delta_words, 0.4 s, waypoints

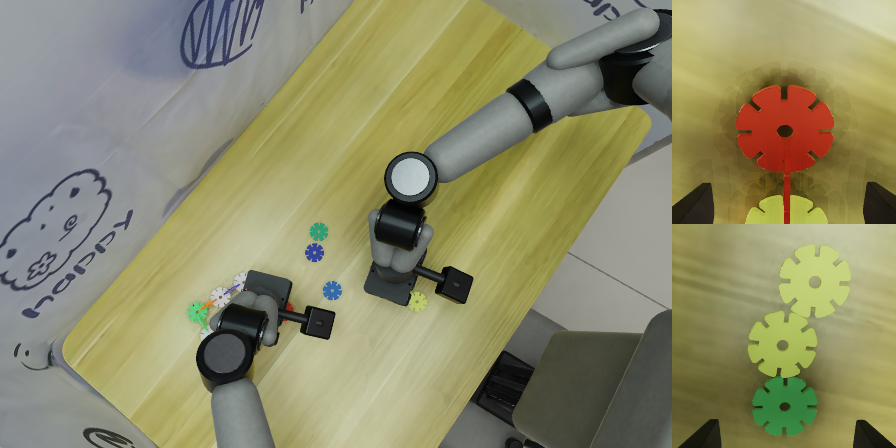R 104 815 70, 15 98 -14, -37 -8 -93, 47. L -107 841 23, 1 100 2, -24 2 -97, 54. Camera 875, 0 98 19, 100 0 0

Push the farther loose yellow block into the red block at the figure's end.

R right 8 down 10 near 8 tipaway 4 ccw 10 tipleft 3 open 1 L away 1 tipaway 1 open 1
